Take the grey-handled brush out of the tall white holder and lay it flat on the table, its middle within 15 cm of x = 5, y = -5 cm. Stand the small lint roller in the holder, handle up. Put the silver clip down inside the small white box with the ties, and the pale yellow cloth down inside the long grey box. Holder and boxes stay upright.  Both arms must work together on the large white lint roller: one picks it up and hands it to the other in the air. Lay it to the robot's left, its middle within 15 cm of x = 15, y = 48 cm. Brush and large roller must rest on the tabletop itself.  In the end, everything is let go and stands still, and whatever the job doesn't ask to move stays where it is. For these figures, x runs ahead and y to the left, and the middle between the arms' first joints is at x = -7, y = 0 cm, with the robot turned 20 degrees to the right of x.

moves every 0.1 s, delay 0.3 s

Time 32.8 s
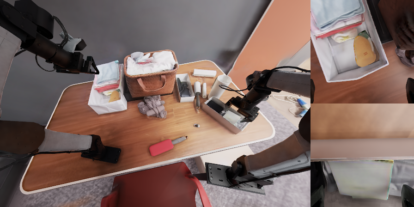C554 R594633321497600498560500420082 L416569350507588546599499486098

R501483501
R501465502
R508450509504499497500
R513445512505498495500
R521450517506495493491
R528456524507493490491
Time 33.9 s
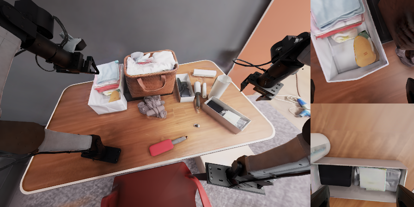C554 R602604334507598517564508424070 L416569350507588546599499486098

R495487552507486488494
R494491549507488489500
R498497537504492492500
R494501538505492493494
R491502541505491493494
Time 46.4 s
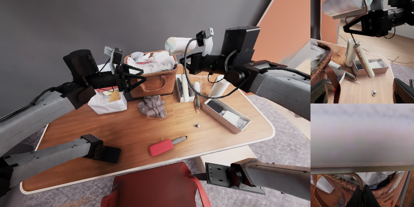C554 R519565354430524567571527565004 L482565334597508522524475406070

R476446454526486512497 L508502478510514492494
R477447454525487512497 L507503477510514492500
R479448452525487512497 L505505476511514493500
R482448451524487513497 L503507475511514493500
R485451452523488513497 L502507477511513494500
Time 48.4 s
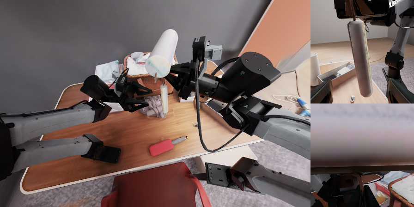C554 R497547317408481535534508594004 L487575315598491483482498402060

R505477487509499506497 L501503497
R505477487509499506497 L500502498
R504478489508499505497
R503485493505499503497
R501492497
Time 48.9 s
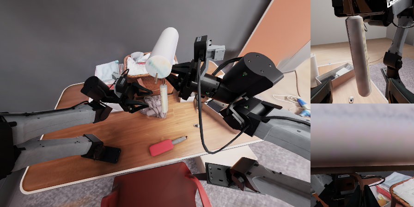C554 R498545315408478534533505594004 L487576314598491481481499402060

R500497500
R500498501
R500498501
R500498501
R500498501
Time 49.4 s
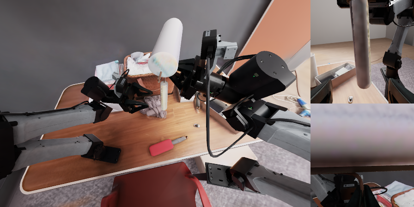C554 R498541313409473531532501595004 L487576314598491481480499402060

hold
hold
R499503502
R500503501
R500502501
hold
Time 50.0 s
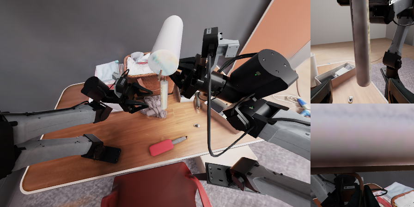C554 R498540313409473531532501595004 L487576314598491481480499402060

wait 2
L513498496500500500495
L524496494500500500495
L524496496
L523493504502496499494
L522493508501494499494
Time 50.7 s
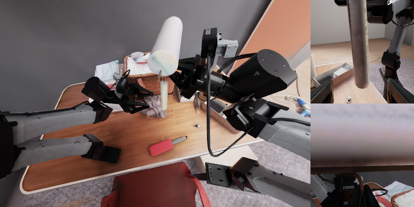C554 R498540313409473531532501595004 L489576312597491478478498402057

L522493507501495499500
L520493507502495499500
L517493508502495499500
L514493507502496499500
L513493507502496499500
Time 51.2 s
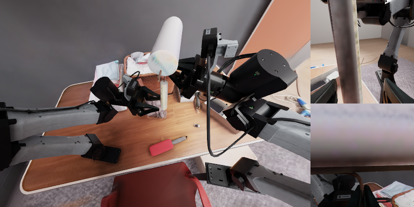C554 R498540313409473531532501595004 L497576309597491476476497403050

L511494507502496499500
L511494506502497499500
L511494506502497499500
L509494506502497499494
L507494507502497499494
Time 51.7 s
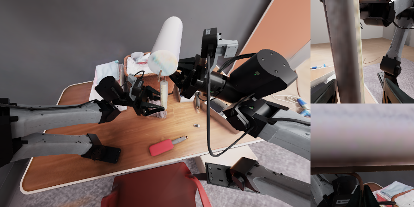C554 R498540313409473531532501595004 L501575308597491478477498403050

L505494507502497499460
L505494507502497499460
L504493505502499498475
L504493503503500498476
L503493502503500498477
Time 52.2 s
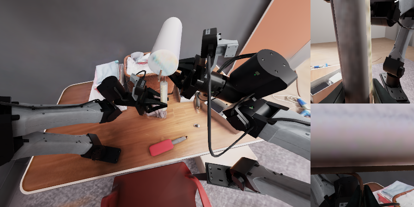C554 R498540312408474530531502595004 L503575309598492480480497402026

L502493501503500498477
L501494500503500498490
L501495500503500498490
R499502501 L500495499503500498490
R499503501 L500496499
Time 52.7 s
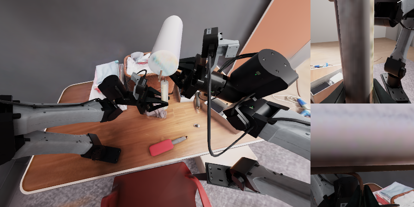C554 R499540313409473531532500595004 L504575310598492481480496402025

R499503501 L500496499
R499503501 L500496499
R499503501 L500497499
R499503501 L500497499
R499503501 L500497499
R499503501 L500497499
R499503501 L500497499
R499503501 L500497499
R499503501 L500497499
R499503501498500500537 L500497499
R499503501498500500537 L500497499
R499503501500500499523
R500501500503500499500 L498505504494499503490
R500501500503500499500 L498505504493499503490
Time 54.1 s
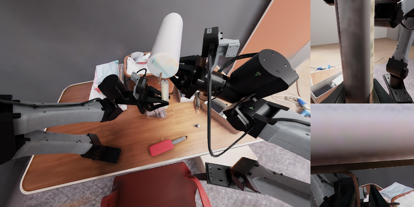C554 R498539313409473532532502595027 L504573310597490480480502402025

R500501500503500499500 L498505503493500503490
R509501497502500496500 L486505510493497505490
R517499494501500494500 L474505519494494506490
R521497491501500493500 L468505522495493507490
R520497488500500493500 L467512520493492509490
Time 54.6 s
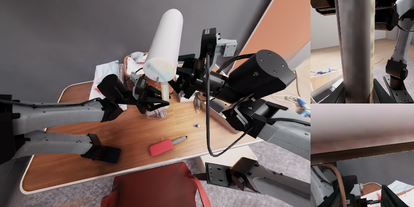C554 R498540313409473532532504595039 L504572309597489479479504402025

R517501489498499493500 L468522520491491512490
R516503491496499492500 L466528523489489513490
R512500492498499494500 L476528516490492511490
R508502494497500495500 L474529512489492511490
R506506496496501495500 L470530511488491511490
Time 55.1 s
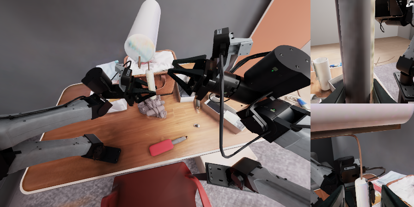C554 R506543313408482536536505593039 L491569320600493493493502400025

R507509499495503495500 L463528514488488511490
R507512502494505495500 L460528514487487510490
R507514504494507495500 L461530512486487509490
R506514505495507495500 L466529509486489508490
R505518506494507495500 L467527508486488507490
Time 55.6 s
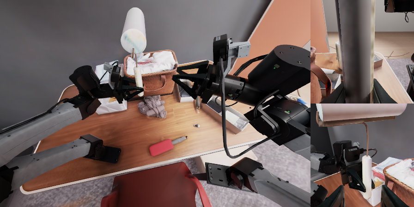C554 R508548313408493539538511592039 L478573328599502511511495401025

R506522507493508494500 L466525508486487507490
R505519505494507495500 L471520507488489505490
R505521504493507494505 L469517505488488504490
R505522503493507494505 L466514503489487504490
R504518502494506495500 L471510500491490503490
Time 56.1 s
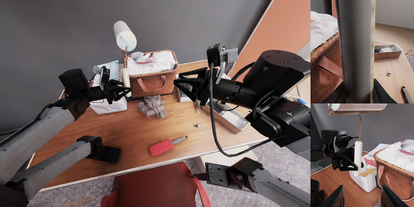C554 R511556316413505548548518586039 L462581335594513533534484407025

R505521502493506494500 L470510498491489503490
R507522502493507494500 L469512497490488503490
R505517501495506495500 L475510496491490502490
R506520500494506495500 L473510496491489502490
R507520501493507494500 L470511498491488503490
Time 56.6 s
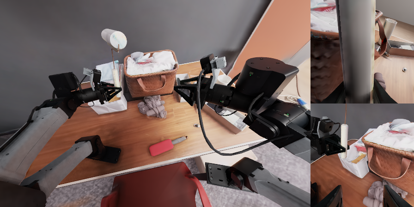C554 R512565318418516554557523579043 L450584339585521548552478418025

R506516500494505496500 L473509498492489503490
R507517500493506495500 L472510496491488503490
R508520500492507495500 L469512494490487503490
R506517500493506496500 L474511494491489502490
R507519500492506496505 L472512492490488502490
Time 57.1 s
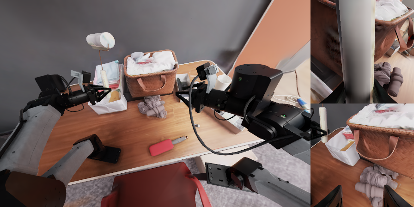C554 R515575320426530560567526570043 L434587341570530565571474435025

R508521500491507495505 L471512489489488502490
R506518499492506496500 L475510490491489501490
R507519499492506495500 L474511489490490502490
R508520499492507495500 L473514487489490502490
R507518499492506496500 L473511488490490502490
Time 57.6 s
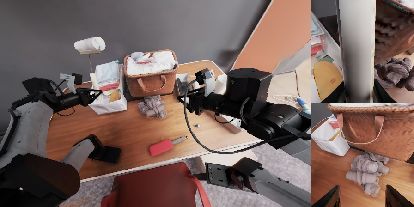C554 R519583320434542562575527561048 L419590341553541575585473455025

R508519498492506496500 L472511485490490503490
R508519498492507496500 L473513482489491503490
R508518497492507496500 L474511481489491502490
R508518497492507496500 L474512478489492502490
R509517497492507496500 L475513476488493502490
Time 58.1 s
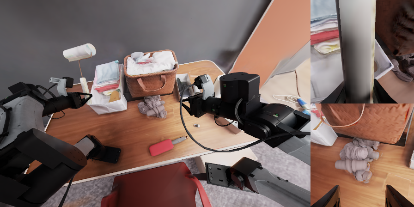C554 R522590320442552563581527552048 L406594338537551577593474473025

R509518497492507496500 L474514474488492502490
R509517496492507496500 L476515472488494501490
R509517496492507496500 L478516470488495501490
R509517496492507496500 L479516470488496501490
R506512496494505497500 L489512477491499500490
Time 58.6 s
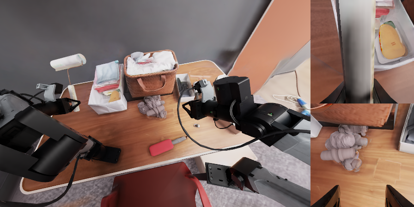C554 R526598319453564561588526540048 L388599330517566573598480495025

R506512496494505497505 L491511476491499499490
R507512495494505497505 L491512472490499498490
R508514495493506496500 L487514467489497498490
R506511496495505497500 L494511474491499497490
R506512495495506497500 L497512474492500497490
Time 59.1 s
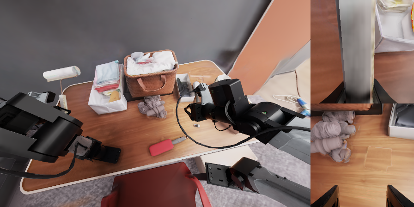C554 R530604318462572558592523530051 L376604319505577564599488507025

R507512495495506497500 L496512471492500497490
R509514494493507496500 L493515466490499497490
R507512495494506497500 L498512474492500496490
R507511495494506497500 L499513474492501497490
R508511494494506497500 L499513471492501497490
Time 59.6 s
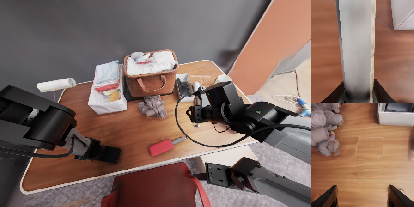C554 R533609317471578555595520522053 L366609307496585552599495515025

R509513493494507496500 L496516465491500497490
R507511494495505497500 L499513474493501497490
R507512493494506497500 L502515474493502496490
R508513493494506496500 L503517472493502496490
R509514492493507496500 L503522466492501495490
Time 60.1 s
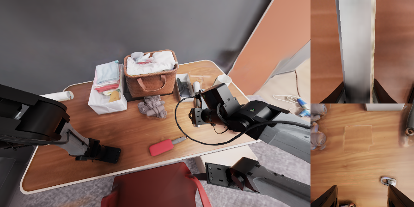C554 R537614315480584550598516513053 L360615293492592539598500519025

R507511493494506496500 L506519475494501494490
R508511492494506496505 L510525480495502493490
R509512491494506496505 L514532482497502492490
R510512490494507496500 L516540481497501491490
R508511491494506496500 L517535485498501491490
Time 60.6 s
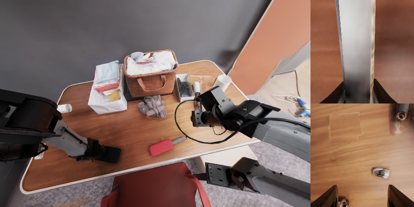C554 R540619313487588545599512505053 L355620280488596527598507521025

R508509492495506496500 L516531494500502492490
R507508493495505496500 L516528500502502493490
R506506493496504497500 L518529503503501492490
R505505494497504497500 L520527504504501492490
R505504495497503498500 L519523505504500492490
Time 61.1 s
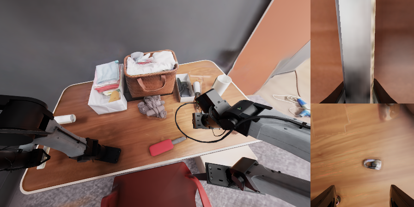C554 R543623310495592539600506497057 L354631271488598517598508520025

R504504495498503498500 L520519506504500492490
R504504495498502498500 L520518507505500491490
R504504495498502498500 L522517507505500491490
R504504495498502498500 L523517508505500491490
R504504495497502498500 L524517508505500490490
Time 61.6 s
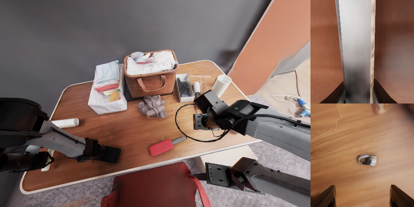C554 R544625309499593536600504493057 L353638270487598515598510519025

R503503496498502498500 L524515509505500490490
R502502497 L524513509506500490490
R502501498 L525510509506500490490
R501500498 L525509510506500490490
R501500497 L525509511506500490490
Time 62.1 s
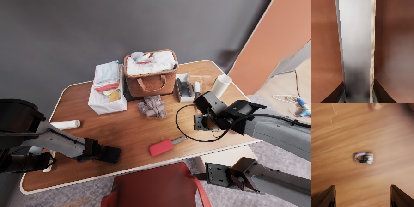C554 R545626308501594534600502491057 L352641269487598515598510519025

R501500498 L526509511506500489490
L523507510506500490490
L519505508505501492490
L513502506504501495490
L507499505503500497490
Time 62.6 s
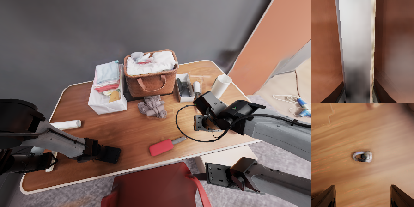C554 R546626307502594534600501491057 L355643270489598516598507519025

L503498504
L500499503
L499499501
L498499500
L498499500
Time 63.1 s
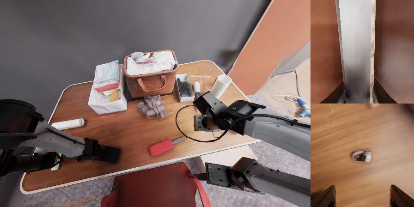C554 R546626307503594533600501490057 L359644271496598519598500519025

L498499500
L498499500
L498499500
L498499500
L498499499
L498499499
R499505502 L498499499500500501536
R499509504 L498499499500500501536
R499516507500501500500 L499485499499500501529
R499521508 L500472497
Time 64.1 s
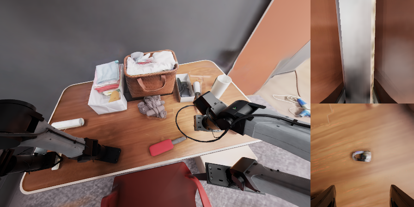C554 R546626307503594533600501490057 L359644272496598520598500519027

R499523510500502500500 L501460496
R499520511 L504459497
R499515511 L509469498498500496500
R499516511 L512479499499500494500
R500518511 L512485499499500494500
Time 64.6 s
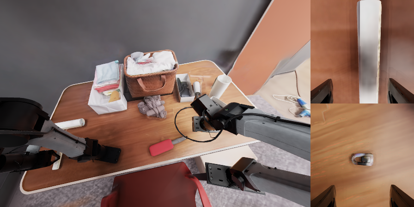C554 R546632308504595532599500490057 L356634272491597521598505519059

R500520510 L510486498499500496500
R500518509 L508487498498500498500
R499514509 L506489498
R499512508 L505491497
R499511507 L504492497
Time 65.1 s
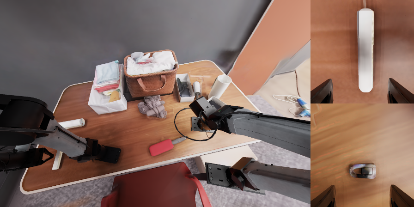C554 R546639311504595532599500488057 L357626272494597522598502519059

R500511505 L503492497
R500512504 L503491497
R500510503 L502493496
R500508502 L503495496
R500505502 L503498496
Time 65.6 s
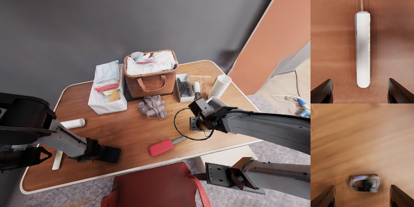C554 R546642313504594534599500488057 L358623272495597522598501519059

R500504501 L502498497
R501505499 L502498497
R501505499 L501498496
R500504498 L501499496
R499503499 L501500496
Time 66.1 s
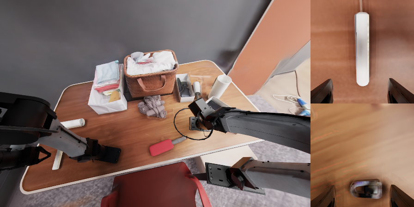C554 R545643314504594535599501488057 L358621272495597522598501519059

L501500497
L501501497
L500501498
hold
hold
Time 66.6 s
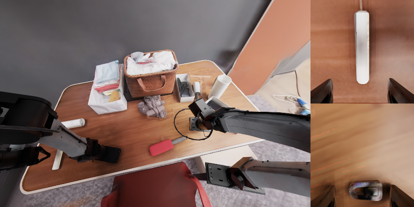C554 R546645314503594534599501489057 L358621272495598521598501519059

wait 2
R501501500
R501503500
R500502500500501500495
R500502500500500500495
R500502499500500500493
R500502499500500500493
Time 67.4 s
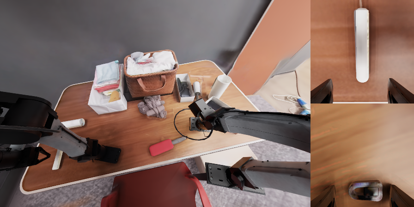C554 R546645314503594534599501489056 L359621271495598519598501519059

R499502499500500501493
R499502498499500501493
R499502498499500501493
R499502498499500500493
R500502498499500500493
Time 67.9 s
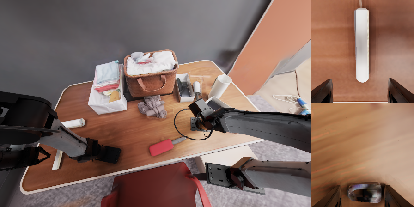C554 R546645315504594534599500488044 L359621271495598519598501519059

R499502498499500500493
R500502497498500500493
R500502497498500500493
R500502497498500500495
R500502497498500500495
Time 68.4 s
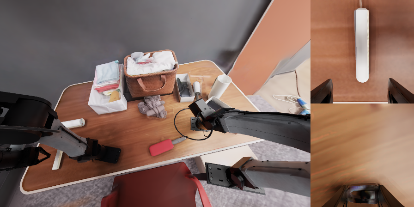C554 R546645315504594535599500488033 L359621271495598519598501519059

R500483490497500499506
R502465483495500498500
R499449501494500499500
R493439525496499500500
R494451540496498501500
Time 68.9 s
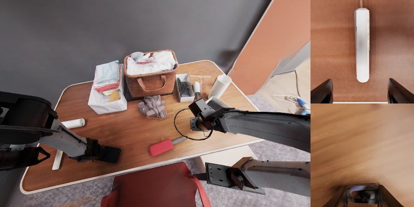C554 R546644313504595532599500488032 L358621271495598519598502519059

R501469539494497499500
R505481534492496499500
R503485525494496499500
R501481530498495501500
R501479535499494502500
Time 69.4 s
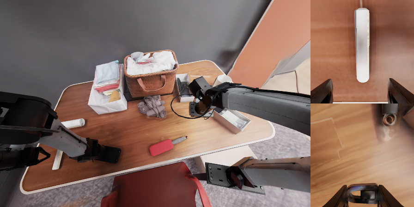C554 R543628325501597525599502488032 L358621271495598519598501519059

R502478543499494502500
R502481536500495502500
R501482534501495502500
R500482534500494503500
R500480542501494504500
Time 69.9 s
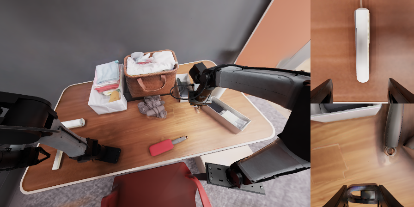C554 R543624339498598519599504491032 L358621271495598519598501519059

R500482536502495503500
R497483533503495504500
R493484533502495504500
R491483542503495505500
R494486531503496504500
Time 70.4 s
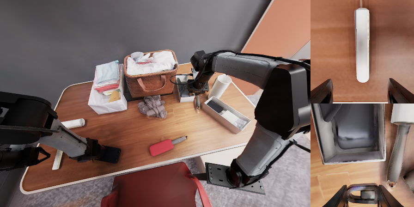C554 R543621354492598518599509495032 L358621271495598519598501519059

R494499524503496503500
R493512519502496503500
R491518525503497503500
R494520522505498502500
R497514518507498502500
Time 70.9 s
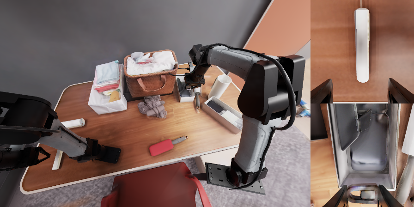C554 R539621365485597517599515499032 L358621271495598519598501519059

R499508514507499501500
R500507512506499500500
R501505512506499500500
R501506510505499500500
R501506509504499500500
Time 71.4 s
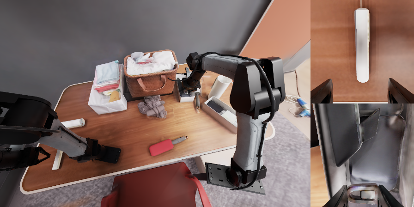C554 R537631368483597515598518500032 L358621271495598519598501519059

R501505509504499499500
R502505509504499499500
R502505508504499499500
R502502507504499499500
R502500507504500499500
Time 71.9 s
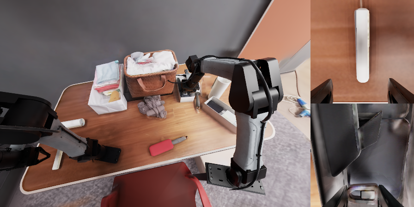C554 R537636369482597517598518500032 L358621271495598520598501519059

R502497508504500499500
R502496507504500499500
R502495507503500499500
R502495506503500499500
R502495506
